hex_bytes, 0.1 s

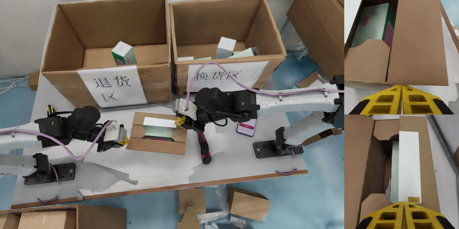R 15 681 300, -75 65 6, 9 1 100, 0. L -189 721 243, 75 66 1, -2 3 -100, 0. Camera 865, -2 90 44, 100 2 0

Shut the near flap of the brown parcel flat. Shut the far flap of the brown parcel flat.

800800800800800800FFF8077FC80180080E7FAFFF
